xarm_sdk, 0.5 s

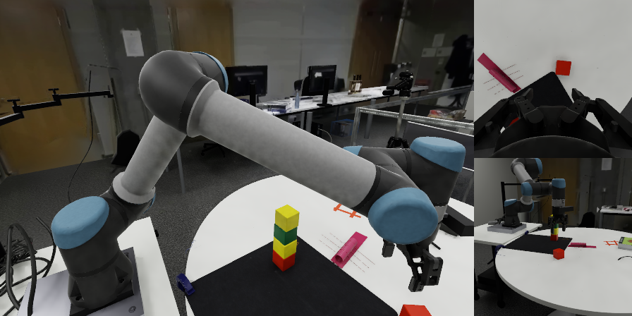R 611 -403 148, 0 0 -100, -46 -89 0, 85. Camera 117 -572 588, 43 82 -38, 88 -48 -3
arm.set_servo_cartesian([610.5, -403.3, 147.8, -179.9, -0.1, -27.6])
arm.set_gripper_position(849)

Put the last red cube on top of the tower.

arm.set_servo_cartesian([632.6, -456.5, 90.9, -179.9, -0.1, -33.2])
arm.set_gripper_position(850)
